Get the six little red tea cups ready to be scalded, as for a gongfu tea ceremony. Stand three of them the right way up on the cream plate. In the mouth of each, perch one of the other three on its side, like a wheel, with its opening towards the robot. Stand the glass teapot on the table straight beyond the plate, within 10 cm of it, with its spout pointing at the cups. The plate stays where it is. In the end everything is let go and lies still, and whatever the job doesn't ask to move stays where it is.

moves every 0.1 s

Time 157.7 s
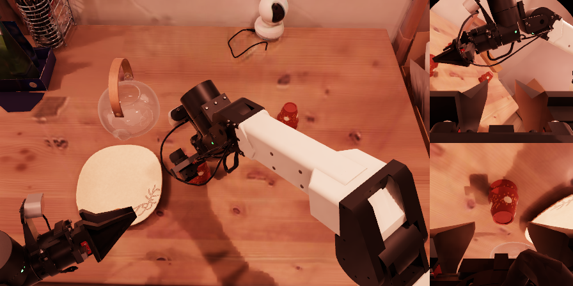C555 R489674363474590534421500439070 L465646320587499549467573561033

R500507498 L498491503505498500500
R500507498 L498491503505498500500
R500507499 L498494503504498500500
R500506499 L498496503503498500500
R500503499 L499497502
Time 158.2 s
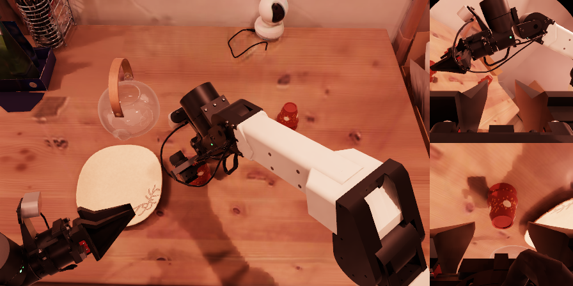C555 R489676362474591533421499439070 L465644320587497550467570563033

hold
hold
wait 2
R499506501
R499511501
R498511501
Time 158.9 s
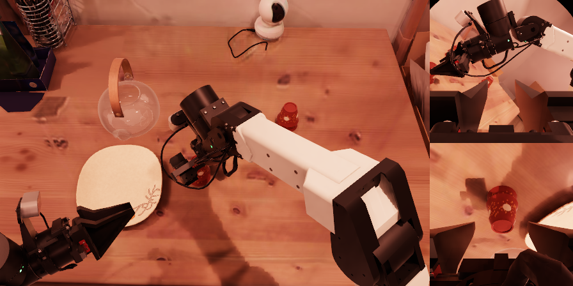C555 R489679362474591532421499439070 L465644321586496550466570563033

R498509502
R497507503
R498508502
R498508502
R498507503
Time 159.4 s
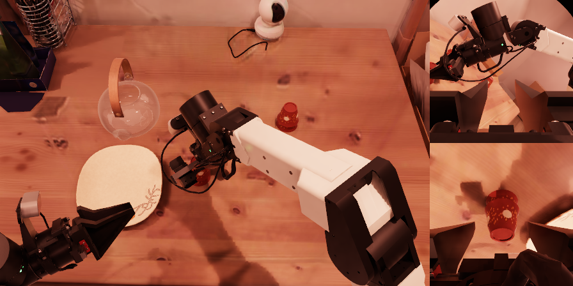C555 R489682363474591532421499439070 L465644320586496550466570563033

R498508503
R498505502
R499502501
hold
hold
hold
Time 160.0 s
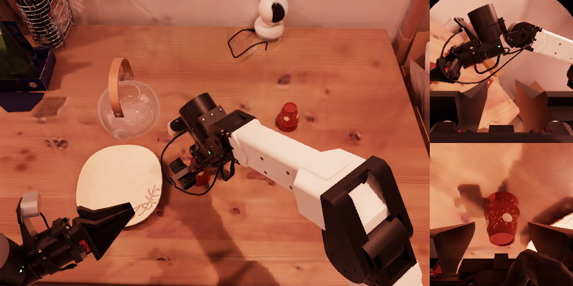C555 R488684364474591532421499439070 L465644320586496550466570563033

R500500501501500500460 L502501500500500500538
R500500500501500500460 L505502501500500500538
R500500500501500500475 L506502502500500500524
R500499500501500500486 L506502503500500500505
R500494500501500500486 L505502502
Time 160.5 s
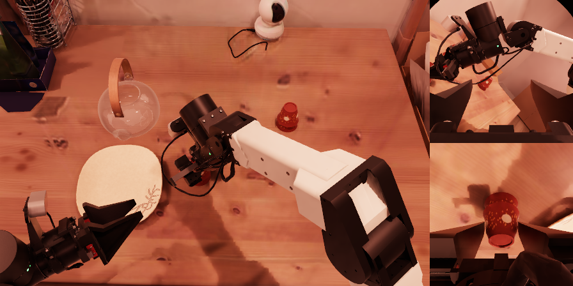C555 R488684364474591533421499439044 L467644321587496550467570563070

R500489500501500500486 L505503502
R500481498499501502490 L506502502
R500475497497501504490 L506502502
R502478492493503509490 L506502502
R504485489489505513490 L506503502
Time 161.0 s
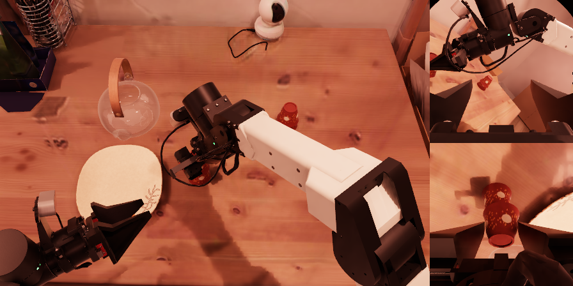C555 R488677362468590529420490441044 L470645321587496549467570564070

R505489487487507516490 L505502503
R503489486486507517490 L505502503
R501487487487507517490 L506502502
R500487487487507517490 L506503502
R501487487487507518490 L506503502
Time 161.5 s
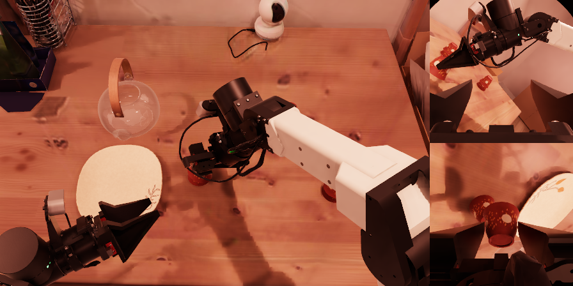C555 R490673356450585516419462455044 L473646322587496550467570564070

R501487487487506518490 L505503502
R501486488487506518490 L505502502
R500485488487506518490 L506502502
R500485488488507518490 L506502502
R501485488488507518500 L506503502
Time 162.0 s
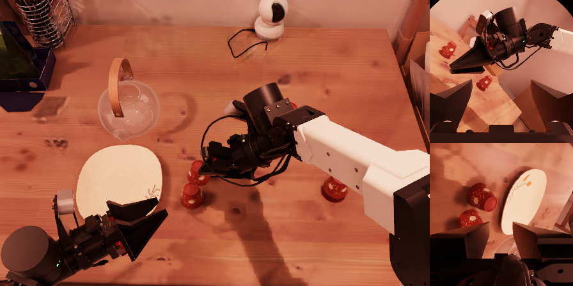C555 R492668349428569506431431478030 L476647323587496550467570564070

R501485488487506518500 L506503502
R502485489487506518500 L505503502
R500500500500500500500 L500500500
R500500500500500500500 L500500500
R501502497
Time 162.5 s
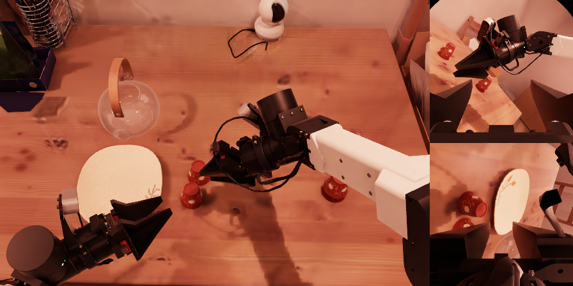C555 R492666346421561504439421489030 L478647323587496550467569564070

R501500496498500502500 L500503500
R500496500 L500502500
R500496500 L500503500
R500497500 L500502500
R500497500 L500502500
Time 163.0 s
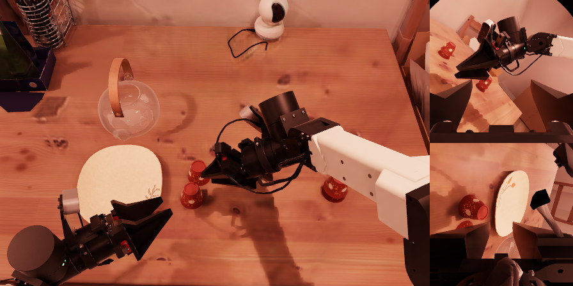C555 R493666346420560503440421491030 L478647323587496550467569564070

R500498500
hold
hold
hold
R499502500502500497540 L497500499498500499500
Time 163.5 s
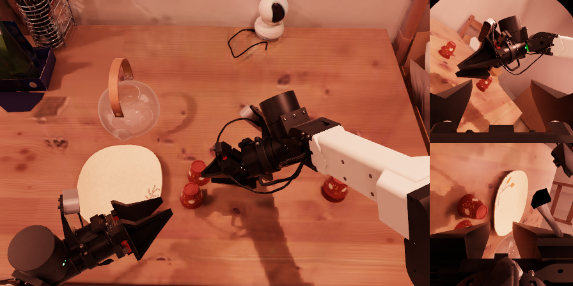C555 R493665346420560503440420490037 L478647323587496550466570563070

R497503500503500494540 L493499499497500499500
R496507501507500489525 L491498498496500498500
R495511501510499484506 L492499496496501498500
R495513502511499482500 L492499496495501498500
R495514502511499481500 L492498496495501497500
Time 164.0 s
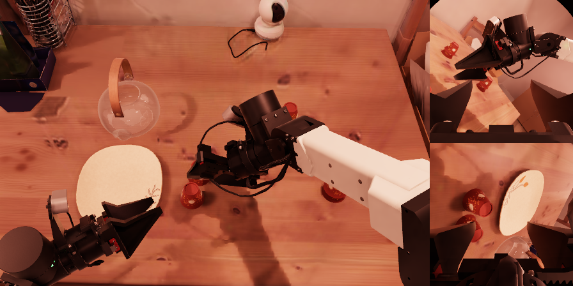C555 R490668346432573511427435479069 L474646323586496551467573560070

R496516503511500481500 L492499496495501497500
R497516502511500480500 L492499496496501498500
R497515503511500480500 L492498496496501498500
R497515503511500480500 L493498496495501498500
R497516503511500480500 L493498496495501497500
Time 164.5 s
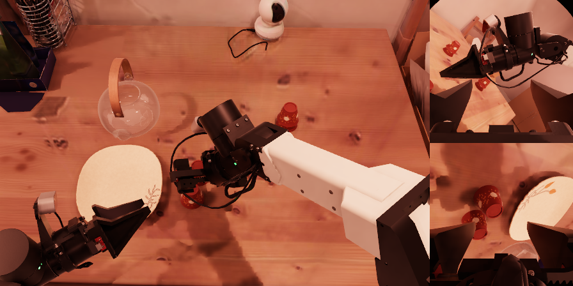C555 R487673347453585523414461469069 L470645322585497552469577556070

R498515502511500481500 L493499497495501497500
R500510502507500487500 L495499497497501498500
R501508502506500489500 L496499497497501499500
R501509503506501489500 L495499497497501499500
R499510502507500487500 L495499497497501498500
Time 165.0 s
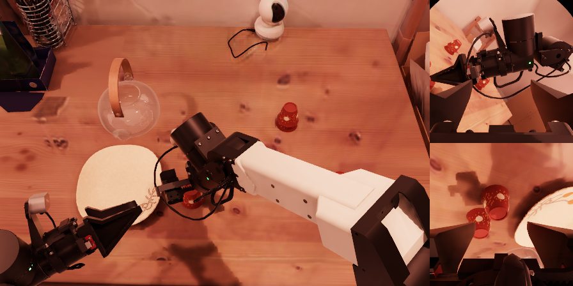C555 R485677348472590534408485463069 L467645322585497552471580552070

R500508501505500491500 L497500497498501499500
R502506501504501492500 L496498497498501499500
R502506502504501492500 L494498497497501498500
R501506501503501493500 L496499497497501498500
R502505500501501496500 L499500497
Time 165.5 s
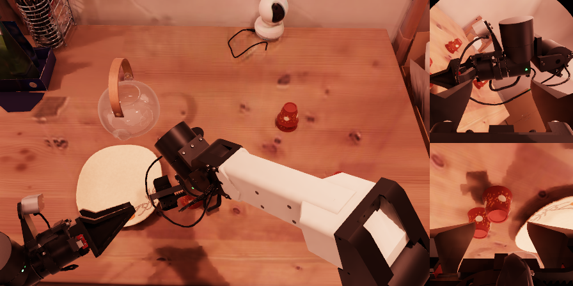C555 R484679348480590539408496461069 L465644321585497552472582550070

R503503501 L500500498
R503503501
R503503500
R503503501
R502503501
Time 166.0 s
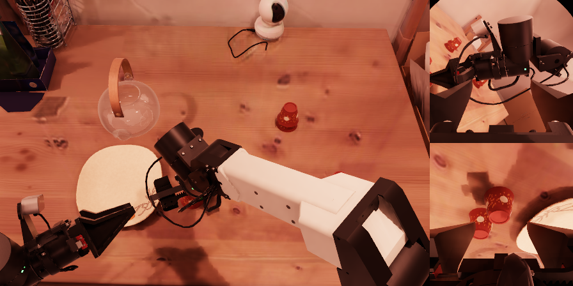C555 R485679348481590539408497461069 L465644321585497552473582550070

hold
hold
hold
hold
R500508499500500499500
R501514499
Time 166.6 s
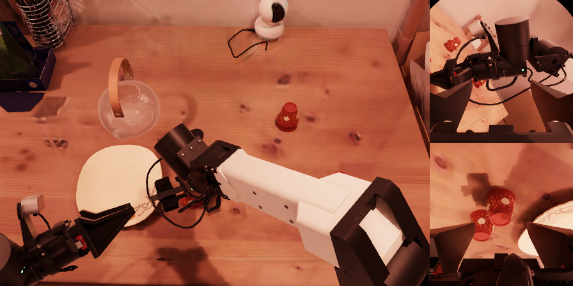C555 R485681348483590539408499462069 L465644321586497552473583550070

R500514498500500498500
R498510501
R497508502
R498508503
R499504502
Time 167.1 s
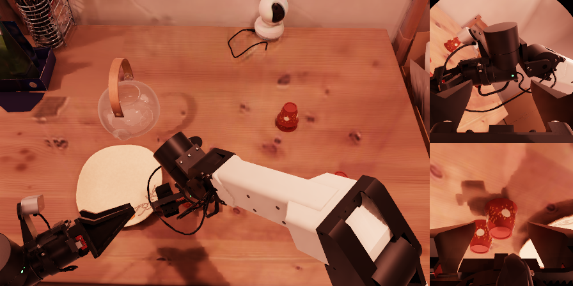C555 R485686348484591539407500462069 L465644321586497552473583550070

R499505502
R499506502
R499508502
R499507502
R499504502
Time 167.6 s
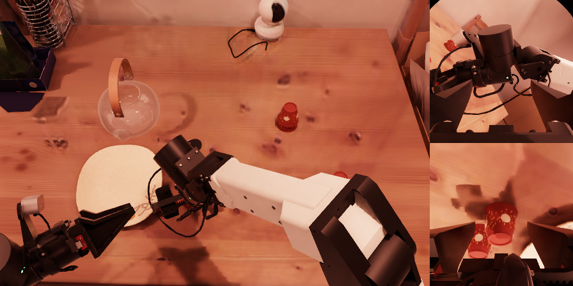C555 R485688349484591539407500462069 L465644321586497552473583550070

R499502501
hold
hold
R500500500500499501461 L502500501
R500500500500499501461 L505501501
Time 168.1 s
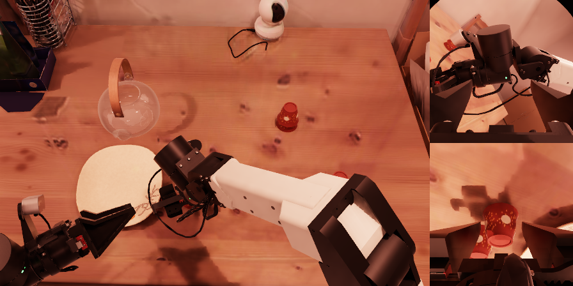C555 R485689349484591539407500462055 L465644321586497551473583550070

R499500500500499500475 L506501502
R499499500500500500487 L506501503
R500495500500500501487 L506500504
R501492499499501502487 L506500504
R502486496495502507490 L506500504
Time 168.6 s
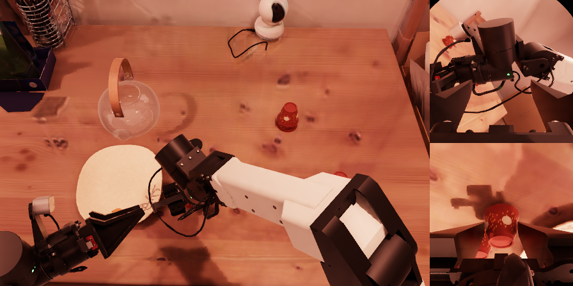C555 R485688349483591539408499462043 L468646321586497551474583549070

R503482495492504511490 L506500504
R504483493489506514490 L506499504
R504486491488507516490 L506499504
R504486490487507517490 L506500504
R503485491488507518490 L506500504
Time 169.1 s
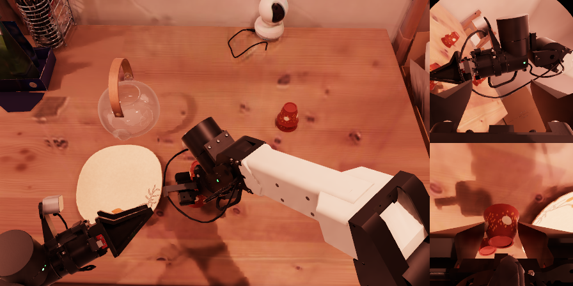C555 R487682346467591526407474473043 L471647321586498551474583549070

R501484492488507518490 L507500504
R501484492488507518490 L507499503
R501483492488507519490 L506500503
R502483492488507519490 L506500504
R501482492488507519490 L506500504
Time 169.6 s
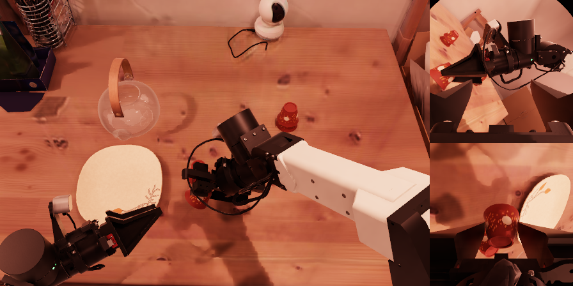C555 R490675342445582515416446492043 L475648322586498551474583549070

R501482492488506518490 L506499504
R501482492488506519490 L506500504
R502482492488506519490 L507500504
R502481493488507519490 L507500503
R501480493488506519490 L506500503
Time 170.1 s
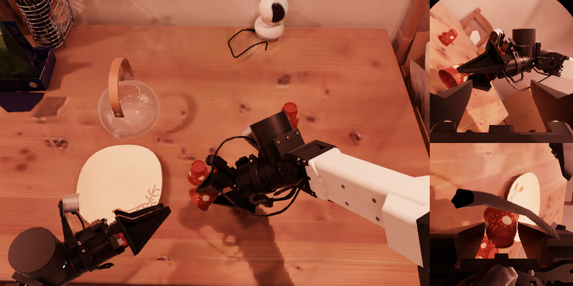C555 R492669338426566508435425513043 L478648323586498551474583549070

R501479493488506519490 L506500503
R502480492488506519490 L507500504
R502479493488506519490 L507500504
R502479493488506519490 L506500504
R503478493489506519490 L506500503
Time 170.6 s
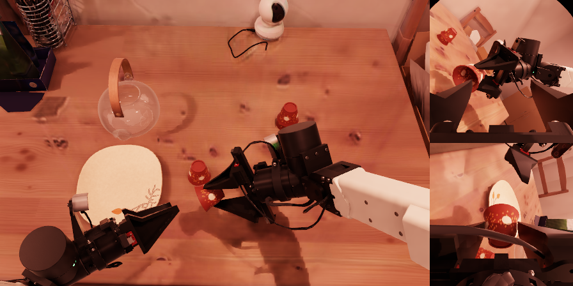C555 R494662335411545507460416536043 L481649323586498551474583549070

R503478493489506519490 L506500503
R503478494489506519490 L507500503
R503478494489506519490 L507500503
R504477494489506519490 L507501503
R504477494489505519490 L506501504
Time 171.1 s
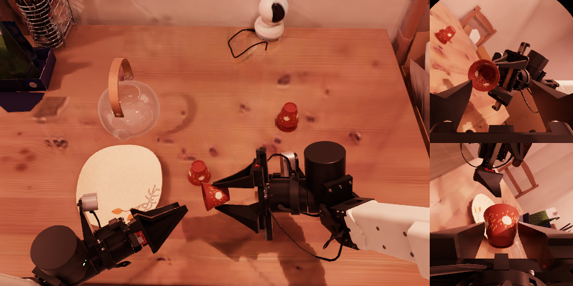C555 R496655332403518513493418557043 L484650324586498551473583549070

R502482496494503513490 L504500503
R501488497497501507490 L505498504
R501493498498500504490 L507498506
R501495498499500503490 L508499507
R500495498500500503490 L507501506
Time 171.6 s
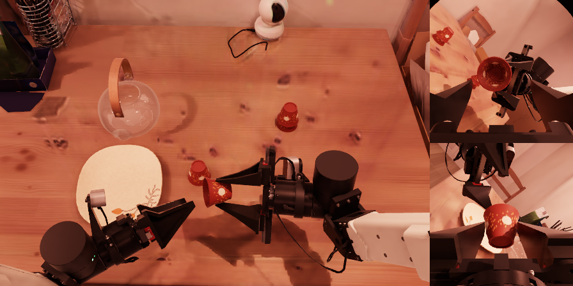C555 R497651331402509516502421561043 L487650326586497551474583550070

R500496497499500503490 L506501505
R500496497 L506501505
R501496498499500502490 L506500505
R500497499 L504500504
R500497499 L502501503
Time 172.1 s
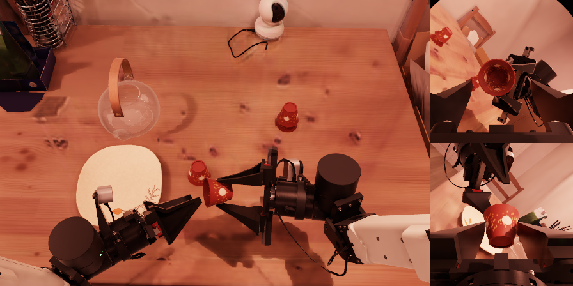C555 R497650331402507516505423563043 L489650327586497551474583550070

R500498499 L501501502
R500498499
hold
hold
hold
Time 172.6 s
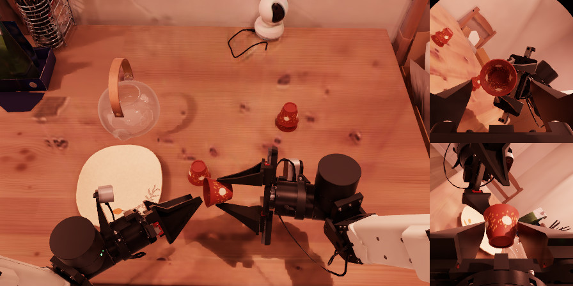C555 R497650331402507516505422563043 L490650328586497551473583550070

hold
hold
L505501503
L509501506499501499500
L509501507
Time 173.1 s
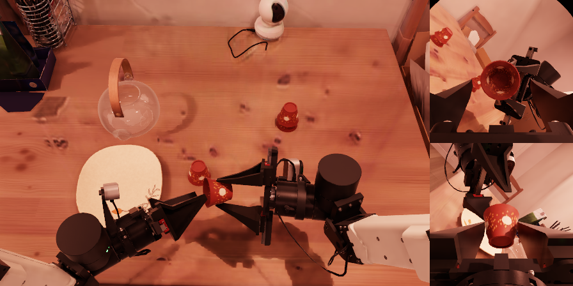C555 R497650330402507516505422563043 L491650329586497551473582550070

L505500504
L504500502
L505501503
L506501504
L506500505500501499500
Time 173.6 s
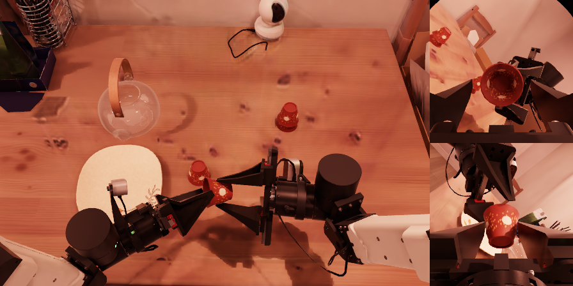C555 R497650330401507516505422563043 L495651331586497551474583550070

L506501505
L504500502
hold
L500498500
hold
L500498500
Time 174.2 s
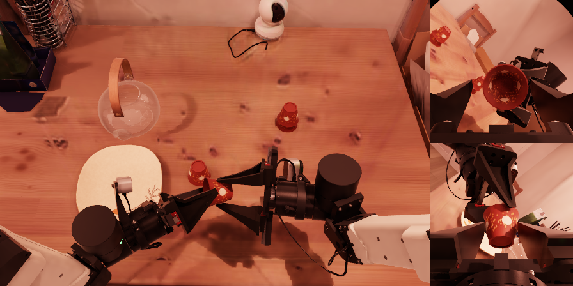C555 R497650330401507516505422563043 L496651332586497550474583550070

hold
hold
hold
L500498500500500499468
L500497499500500500468
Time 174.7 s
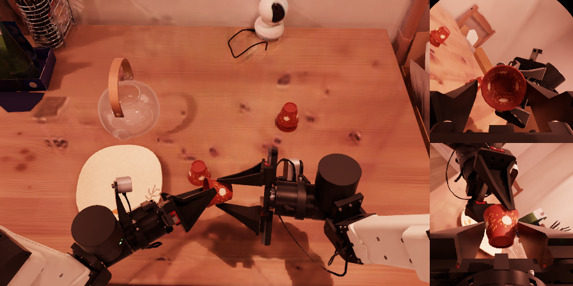C555 R497650330402507516505422563043 L496651332586497550475583550057

L500498499500500500482
L499501500499499500488
L499501500500499500488
L499501500500499500488
R500501500500500500527
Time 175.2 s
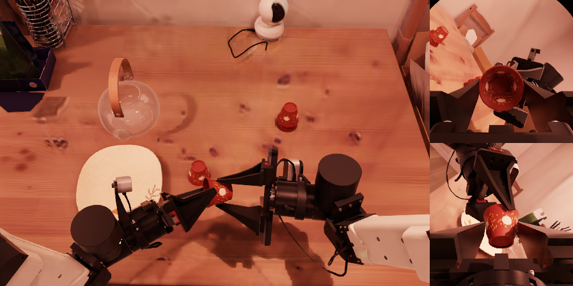C555 R497650330401506516505423563043 L496650332587496550475583550052

R500501500500500500527
R500500500500500500518
hold
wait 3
R502501500 L500500500
R505501500 L499500500
